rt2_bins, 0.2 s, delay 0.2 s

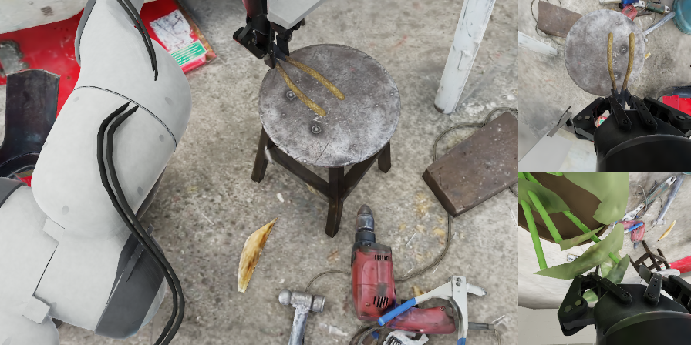R 346 -355 396, 47 3 -88, -1 100 3, 88. L 691 83 337, -9 -14 -99, -84 54 0, 28. Camera 124 -22 1102, 42 10 -90, 23 -97 0

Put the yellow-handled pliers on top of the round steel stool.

0 128 128 128 128 128 128 0 126 113 125 128 128 134 255
